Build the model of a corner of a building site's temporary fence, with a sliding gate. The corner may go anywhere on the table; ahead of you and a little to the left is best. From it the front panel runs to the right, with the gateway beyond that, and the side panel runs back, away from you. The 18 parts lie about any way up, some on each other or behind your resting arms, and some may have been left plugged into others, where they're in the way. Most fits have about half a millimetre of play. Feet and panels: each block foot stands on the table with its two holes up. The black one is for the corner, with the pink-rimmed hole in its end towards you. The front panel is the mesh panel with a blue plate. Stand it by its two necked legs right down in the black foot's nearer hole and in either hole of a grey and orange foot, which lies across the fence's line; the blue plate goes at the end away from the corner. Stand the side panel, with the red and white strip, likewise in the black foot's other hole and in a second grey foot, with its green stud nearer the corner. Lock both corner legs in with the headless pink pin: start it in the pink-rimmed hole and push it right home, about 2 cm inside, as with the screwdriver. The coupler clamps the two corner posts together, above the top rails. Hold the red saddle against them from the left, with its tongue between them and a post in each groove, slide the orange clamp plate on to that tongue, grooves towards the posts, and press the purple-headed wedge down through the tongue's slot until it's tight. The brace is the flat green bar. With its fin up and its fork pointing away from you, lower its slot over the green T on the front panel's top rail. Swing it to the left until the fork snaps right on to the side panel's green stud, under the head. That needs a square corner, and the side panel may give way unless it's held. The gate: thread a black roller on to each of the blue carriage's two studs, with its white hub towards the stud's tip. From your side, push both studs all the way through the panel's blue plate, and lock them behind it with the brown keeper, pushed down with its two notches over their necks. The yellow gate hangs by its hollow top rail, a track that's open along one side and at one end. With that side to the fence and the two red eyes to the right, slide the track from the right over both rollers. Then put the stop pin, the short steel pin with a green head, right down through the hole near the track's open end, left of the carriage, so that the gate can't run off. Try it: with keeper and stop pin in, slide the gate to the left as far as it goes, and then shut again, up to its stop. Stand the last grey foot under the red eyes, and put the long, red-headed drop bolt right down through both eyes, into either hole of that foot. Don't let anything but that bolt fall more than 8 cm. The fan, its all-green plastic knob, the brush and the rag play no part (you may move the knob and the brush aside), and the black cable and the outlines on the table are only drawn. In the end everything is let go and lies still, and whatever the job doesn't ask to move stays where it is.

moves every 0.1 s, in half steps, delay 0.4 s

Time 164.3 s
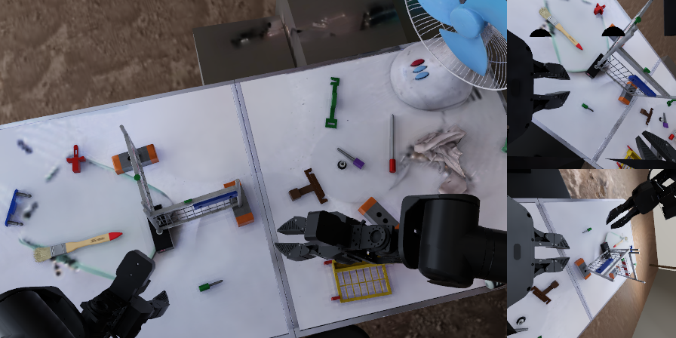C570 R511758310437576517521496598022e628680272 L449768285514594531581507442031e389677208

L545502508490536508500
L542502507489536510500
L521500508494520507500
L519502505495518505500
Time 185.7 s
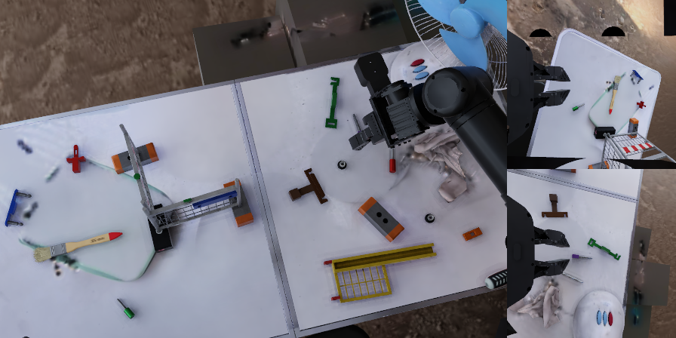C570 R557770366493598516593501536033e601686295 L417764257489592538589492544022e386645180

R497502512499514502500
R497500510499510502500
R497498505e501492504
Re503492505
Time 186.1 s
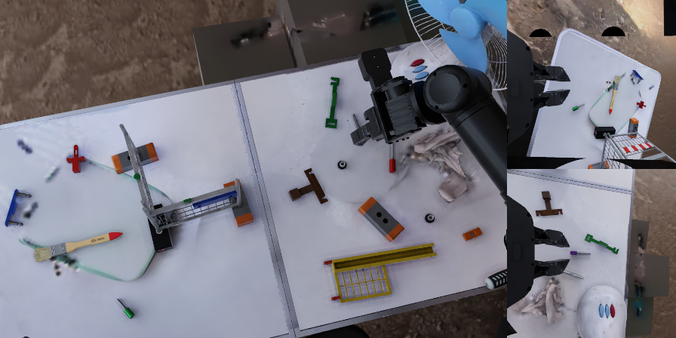C570 R559770368496598517596499528033e601685296 L417764257489592538589492544022e386645180

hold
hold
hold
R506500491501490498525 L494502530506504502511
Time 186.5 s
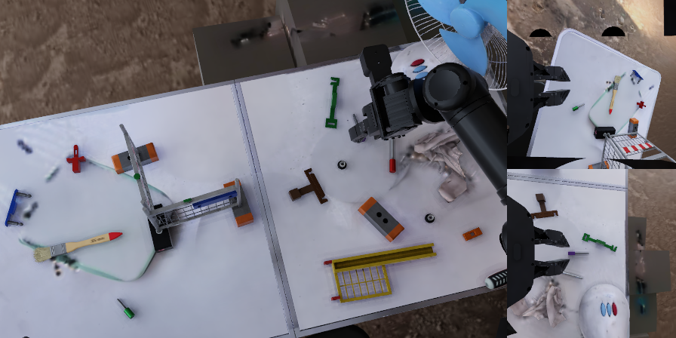C570 R558770369495598517597501523033e599685296 L417764257489592538589492544022e386645180

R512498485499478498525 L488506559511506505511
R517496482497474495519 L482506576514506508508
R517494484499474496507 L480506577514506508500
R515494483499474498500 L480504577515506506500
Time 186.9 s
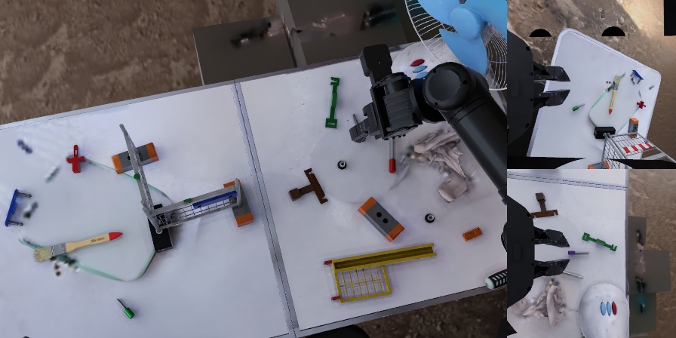C570 R558769369495598517597500524036e600685296 L417764257489592539590492544023e386646180

R519496482499474496500 L480504577515506506500
R517494482499474496500e529466501 L480504575514506508500
R515494481499474496500e529462501 L480506575514506508500
R523494485500474494500 L482506576515506506500
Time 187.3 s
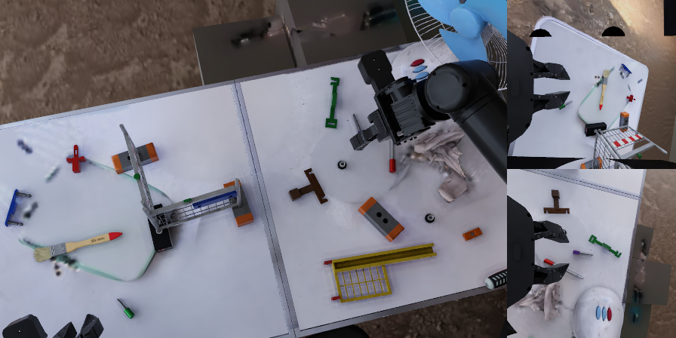C570 R561769365494599515591499541058e604681296 L415765271488587547592492538031e386655182

R517494484499474496500 L480504577515506506500
R517494482499472498500 L480504577514506508500
R518496480499474498500 L478504575514504508500
R517496482499474496500 L480506575513504506500
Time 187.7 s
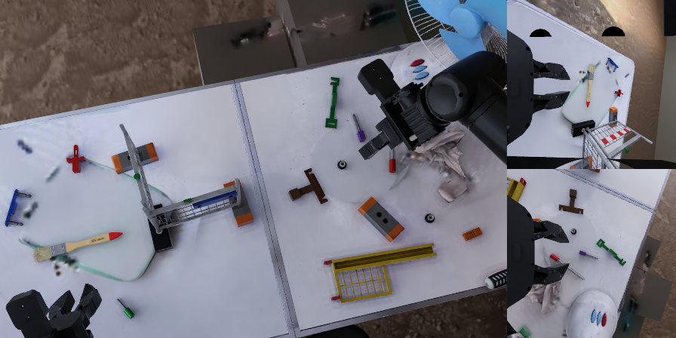C570 R564768362494599513582498557058e609676296 L412767285487581557594492533031e387664185

R515496481499474496500 L478506575513506506500e520556520
R515494481499474496500 L478504577515506506500e522556518
R515494481499474496500 L477506571515504506500
R515494481499474498500 L479510571513504507500
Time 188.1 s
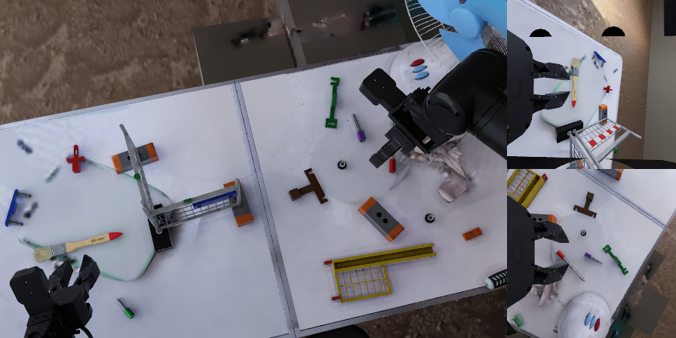C570 R567767358493599510570497571058e613671295 L409768300486575565596493528031e389674189

R515496481499474498500 L478506575513504507500
R517496482499474496500 L478506575513504506500
R516496479499474496500 L479506573513504506500
R515496481499474498500 L479506573515504506500
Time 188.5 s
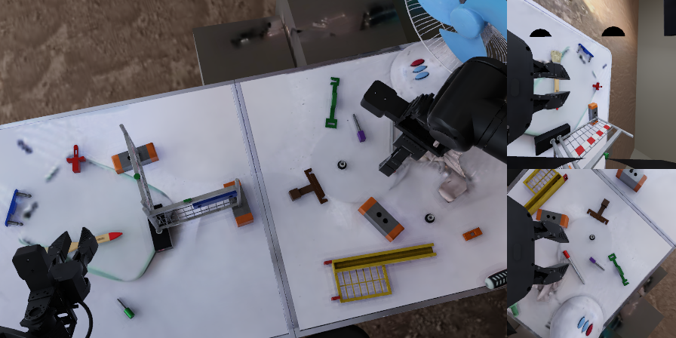C570 R570766354494599508556497583058e617667294 L406769315487567573597495522031e393684194

R516496479499474498500 L479506573515504506500
R516496479499474498500 L479508571513504507500
R516496479499474498500 L479506573513504507500
R521496477497470495500 L484502545507502504500e529526530
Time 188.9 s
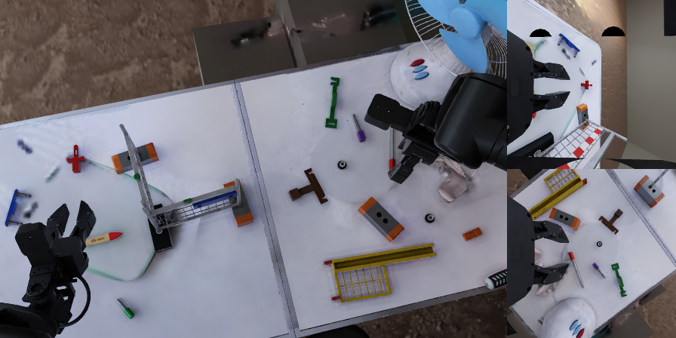C570 R573765351495600506539496592058e621663291 L403770330488559580598497517031e397693202

R522496473497464495500 L488502513e515514506
R524496471499462496500 L490500499
R527496470499462496500 L496504499
R527498470500462494500
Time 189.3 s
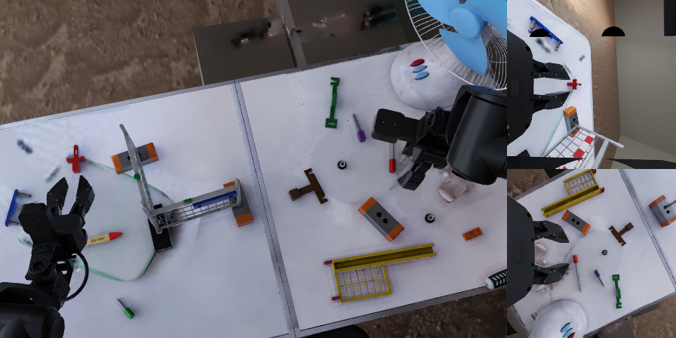C570 R576764347495600504520497598058e626660288 L401771343489551586599500513031e403699211

R526500472502462494500
R524502471502462494500
R529504468502462492500
R527506470504464493500
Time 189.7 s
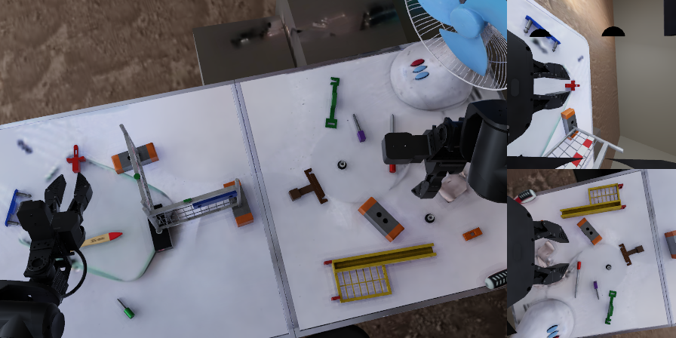C570 R581763342498600503493497600058e630656283 L400771344489550586599500513031e405700211

R527506470503466495500
R527508470505466495500
R528508472508464494500
R529510470506464491500
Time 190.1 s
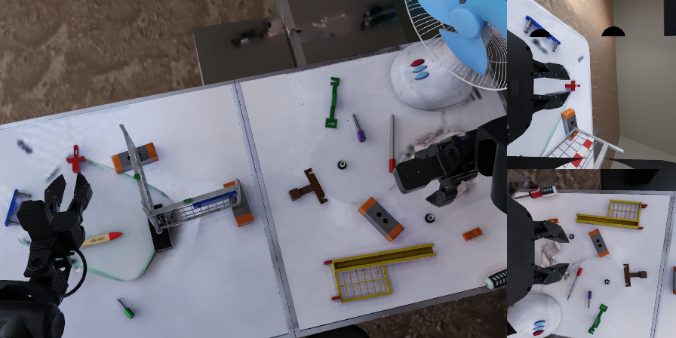C570 R585762338501600506465495594058e635652277 L400771344488550586599500513031e405701212

R526510472508464494500
R526510474510464494500
R530510471510466494500
R526512472508466494500
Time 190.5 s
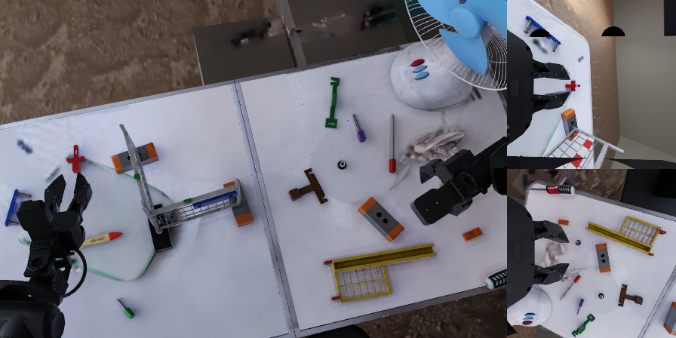C570 R590763334503599512442492581058e638648271 L400771344488550586599500513031e405701212

R529512470508466492500
R526512472510464492500
R529512470510464494500e503468488
R529512470510464494500e500468492
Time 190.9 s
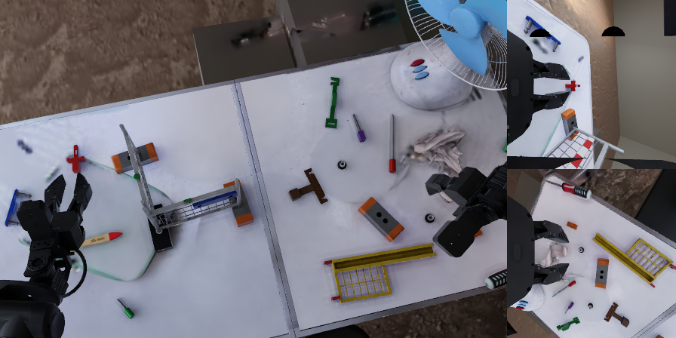C570 R595764330503598521423488562058e640644266 L400771344488550586599500513031e405701212

R530510473508464492500
R527510470508464494500
R526510472510466494500
R530512471510466492500
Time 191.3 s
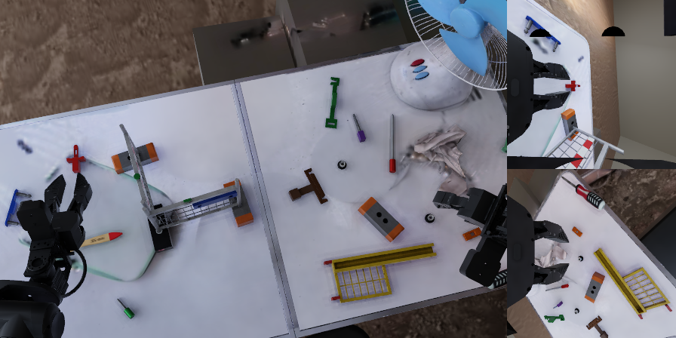C570 R600766326500595531409487539058e641640263 L400771344488550586599500513031e405701212

R526512472510466492500
R528512472510466494500
R530512471508466494500
R526508480503480495500
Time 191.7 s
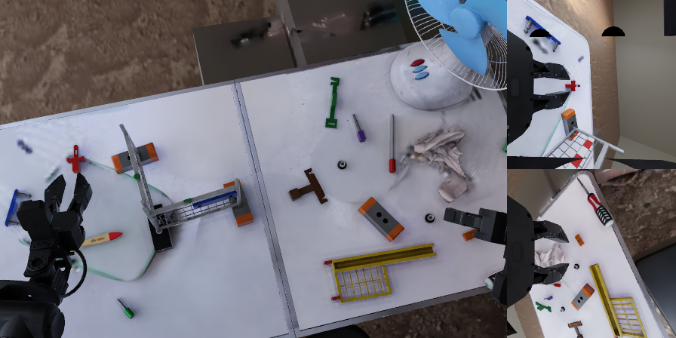C570 R605767322495592538401489512058e641635260 L400771344488550586599500513031e405701212

R519506482505484495500
R516506488507478496500
R522510479505478495500
R515506490503488497500
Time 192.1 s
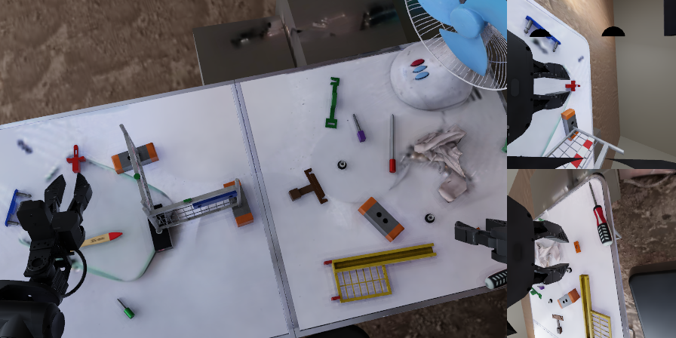C570 R609769318489590543401493488058e641633259 L400771344488550586599500513031e405701212

R513504489501492498500e496494509
R511504490502490499500e496494509
R513504491503488497500
R511506489503488497500
